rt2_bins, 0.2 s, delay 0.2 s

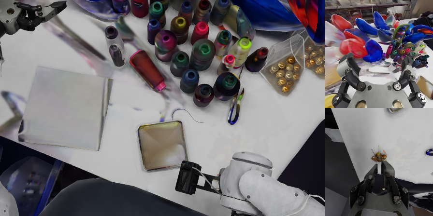R 246 -156 50, 0 -1 -100, 99 10 0, 9. L 462 336 321, 93 -28 -25, -28 -96 3, 120. Camera 199 -6 1025, 16 6 -98, 34 -94 0

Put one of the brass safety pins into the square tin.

0 128 130 127 123 127 129 236 128 128 128 128 128 128 0
